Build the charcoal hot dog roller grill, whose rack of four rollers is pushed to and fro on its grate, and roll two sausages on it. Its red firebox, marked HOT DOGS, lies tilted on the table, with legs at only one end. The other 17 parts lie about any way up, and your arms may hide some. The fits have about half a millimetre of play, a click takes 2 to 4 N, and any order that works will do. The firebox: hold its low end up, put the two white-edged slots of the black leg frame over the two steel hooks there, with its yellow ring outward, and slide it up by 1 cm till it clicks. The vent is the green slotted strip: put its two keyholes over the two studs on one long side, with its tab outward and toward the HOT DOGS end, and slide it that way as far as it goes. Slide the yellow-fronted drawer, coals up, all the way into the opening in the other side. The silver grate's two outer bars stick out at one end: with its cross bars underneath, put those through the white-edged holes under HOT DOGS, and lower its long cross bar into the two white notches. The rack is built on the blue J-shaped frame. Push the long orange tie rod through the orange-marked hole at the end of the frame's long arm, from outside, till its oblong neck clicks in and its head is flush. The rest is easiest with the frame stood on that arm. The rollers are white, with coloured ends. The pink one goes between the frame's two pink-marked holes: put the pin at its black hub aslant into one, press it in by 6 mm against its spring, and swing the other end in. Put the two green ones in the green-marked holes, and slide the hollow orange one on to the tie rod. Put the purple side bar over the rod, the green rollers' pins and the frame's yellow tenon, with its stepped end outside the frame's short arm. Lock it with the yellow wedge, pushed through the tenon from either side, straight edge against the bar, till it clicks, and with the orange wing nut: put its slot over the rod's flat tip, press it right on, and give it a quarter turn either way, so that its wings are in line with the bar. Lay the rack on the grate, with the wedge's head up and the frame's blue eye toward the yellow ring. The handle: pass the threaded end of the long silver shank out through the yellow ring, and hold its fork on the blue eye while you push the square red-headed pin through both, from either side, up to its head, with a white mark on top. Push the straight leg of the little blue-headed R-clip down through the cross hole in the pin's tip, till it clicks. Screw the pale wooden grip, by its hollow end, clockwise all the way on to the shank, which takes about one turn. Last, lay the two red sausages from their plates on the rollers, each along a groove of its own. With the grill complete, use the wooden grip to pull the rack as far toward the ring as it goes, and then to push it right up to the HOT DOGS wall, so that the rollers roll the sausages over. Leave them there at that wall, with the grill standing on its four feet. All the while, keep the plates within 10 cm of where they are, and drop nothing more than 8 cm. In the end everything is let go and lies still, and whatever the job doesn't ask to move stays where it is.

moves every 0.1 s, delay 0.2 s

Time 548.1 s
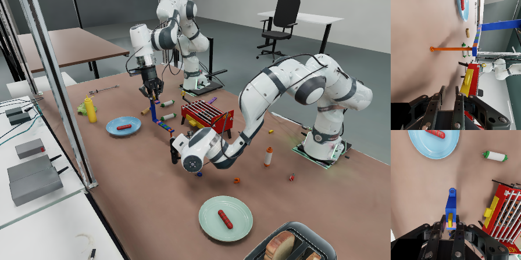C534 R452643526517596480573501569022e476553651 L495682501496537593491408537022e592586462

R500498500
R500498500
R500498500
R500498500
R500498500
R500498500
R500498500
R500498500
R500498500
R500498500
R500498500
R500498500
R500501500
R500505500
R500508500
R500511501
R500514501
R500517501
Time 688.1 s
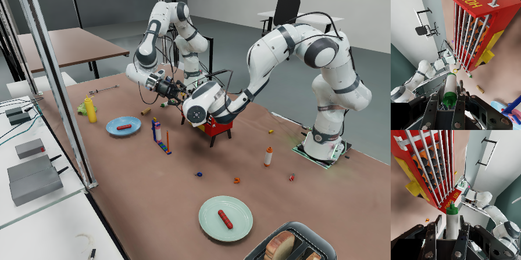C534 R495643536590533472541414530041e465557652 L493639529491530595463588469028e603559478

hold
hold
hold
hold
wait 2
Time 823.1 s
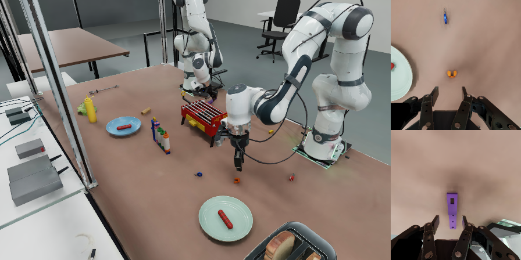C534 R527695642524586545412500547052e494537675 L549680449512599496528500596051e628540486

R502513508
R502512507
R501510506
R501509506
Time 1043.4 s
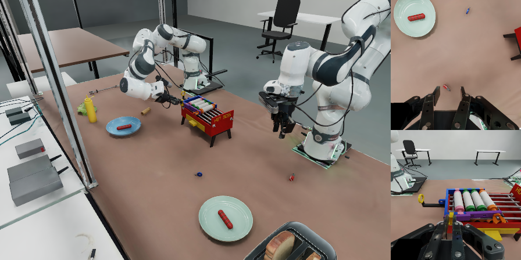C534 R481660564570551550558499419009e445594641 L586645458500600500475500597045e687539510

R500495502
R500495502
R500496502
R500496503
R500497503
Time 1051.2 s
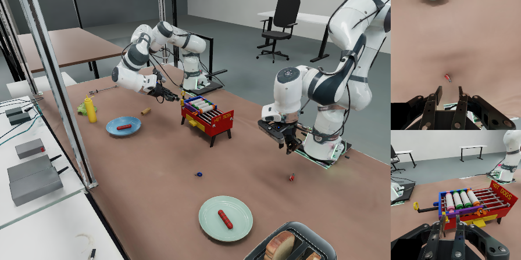C534 R478650554576554536539506408024e444590642 L593659449523596518448496585036e662533498

R523471474507519505500 L508530493512483488500
R518476482506514504500 L506523496510486491500
R517475484506515504500 L507528495511485491500
R516473483507518504500 L508532496512483490500
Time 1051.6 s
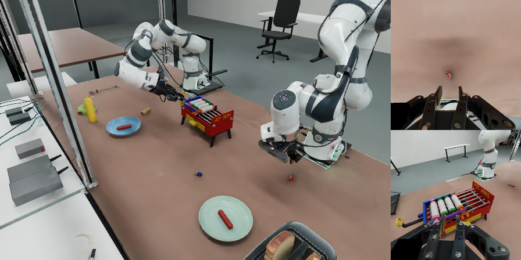C534 R485644543580555524521513403024e446587642 L597668446531590530435497576036e648535488

R515471478508523503500 L510535497514482489500
R513469479509524503500 L512538497514481488500
R509473481509524502500 L510537497513483489500
R506478482509524502500 L508534499512485490500
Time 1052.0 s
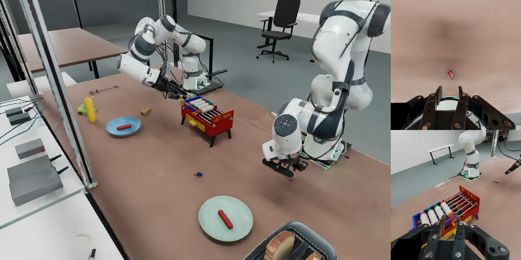C534 R490638535582556512500520402024e447581644 L601677444536583544425498566036e636539480

R503486483508525501500 L505526501510488493500
R500493484508525501500 L502519502508490495500
R496498487509525500500 L498510503506492498500
R493501488509524500500 L496503504504494500500
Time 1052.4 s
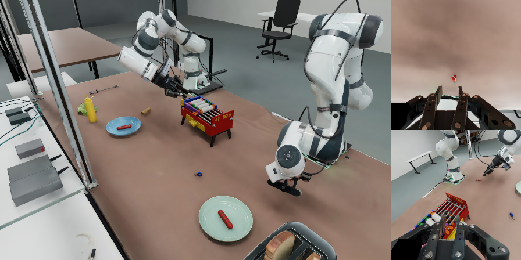C534 R491633527582556495475528407024e448574649 L605687443539573556417501556036e626546470

R488501490509525500500 L495498504503495501500
R485502490508525500500 L495497504502496502500
R482502493508525500500 L495497505502496502500
R479502495509525500500 L496498505502496502500
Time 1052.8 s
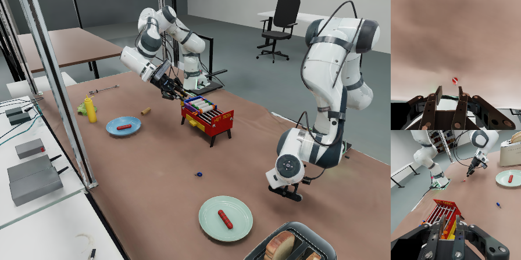C534 R488634521580556478452536420024e447569653 L606689443539571559416503553036e623549467

R477502498509525500500 L496498505502496502500
R475501499509524500500 L496498505502496503500
R475500501508523500500 L496498505502497503500
R478499503507520500500 L498498504502497502500
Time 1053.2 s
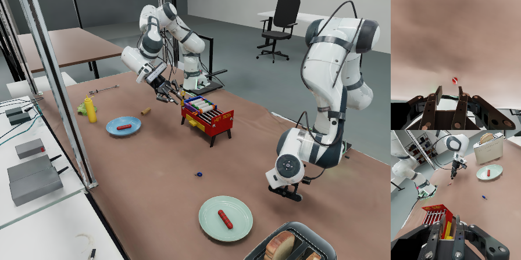C534 R481637517573557462434544439024e448564657 L605689443539571559415503553036e623549467

R483497504505516501500 L498498504502498502500
R487495505504512501500 L498498504502498502500
R490494504503510501500 L498498504502498502500
R492493503503509500500 L498498503502498502500
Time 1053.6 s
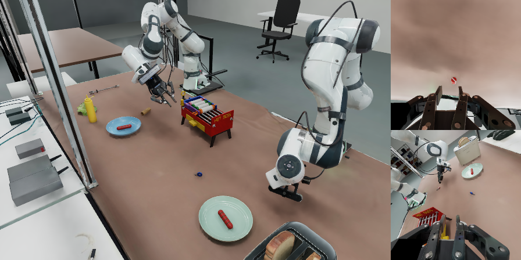C534 R473640517565559452424548457024e449560660 L605689443538571560415502552036e623549467

R492492503502508500500 L498498503502498502500
R496491502502505501500 L498498503501498502500
R496491502501505501500 L498499503501498502500
R496491502501505501500 L498499503501498502500
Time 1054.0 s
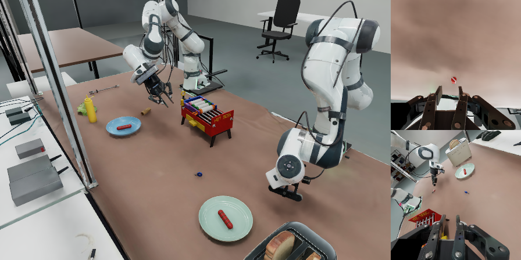C534 R470641518561560448421550466024e450558661 L605689443538570560415502552036e623549467

R496490502501505501500 L498499503501498502500
R498490502501503501500 L498499503501498502500
R500489502 L498499503501498502500
R502488501 L498499503
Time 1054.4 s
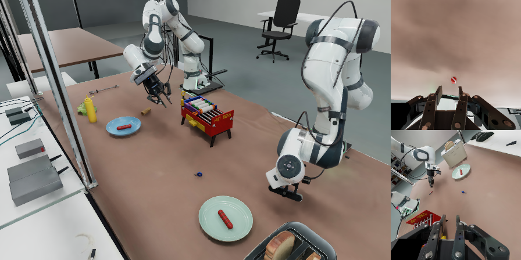C534 R468642518558561446419551471024e451557662 L605689443538570560415502552036e623549467

R503488500 L499499502
R503488500 L500499502
R503488500 L501499502
R503488500 L501499502
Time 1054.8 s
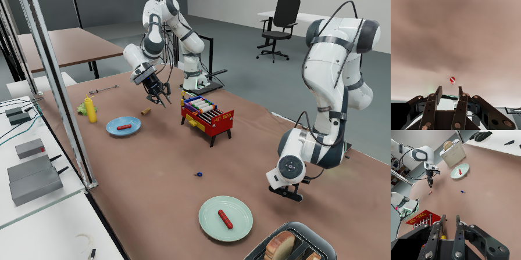C534 R467642518557561446419551472024e451557662 L604689443536570561414501550036e623549467

R503488500 L501499502
R504489500 L501499502
R504493500 L501499502
R504497501 L501499502
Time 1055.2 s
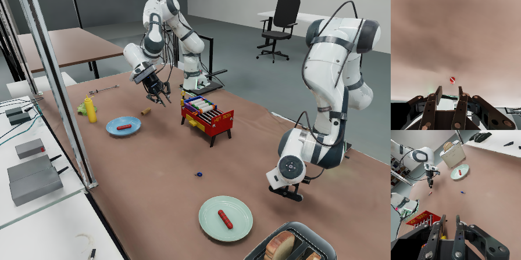C534 R467640518557561445418551472024e451556663 L604689443536570561413501550036e623549467

R503500500 L501499502
R502502500 L501499502
R501503499 L501499502
R501502499 L501499502
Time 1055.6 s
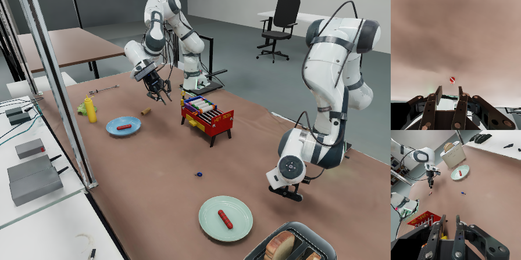C534 R468639519556562445418549472024e453554664 L604689443536570561414501550036e623549467

R501502498 L501499502
R501502498
R501502498
R501502498
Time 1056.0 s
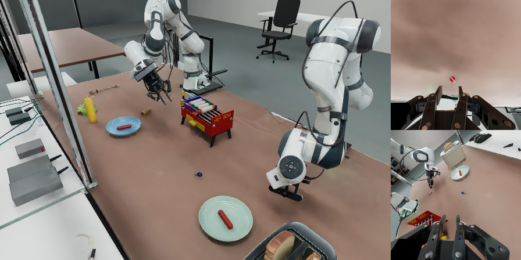C534 R468639519556562445418549472024e453554664 L605689444536570561414500551036e623549467

R501501498
R502501498
R502500498
R501500498
